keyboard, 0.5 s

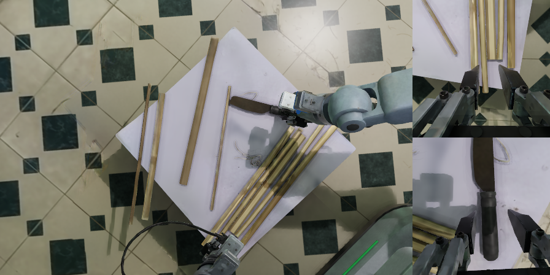R 216 1358 130, -34 94 9, 25 0 97, 41. L 54 1277 -214, 22 94 27, 78 0 -62, 24. Camera 1407, 0 100 4, 100 0 0

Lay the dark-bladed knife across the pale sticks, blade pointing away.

R> d1 f29 s3 x6 L> x1
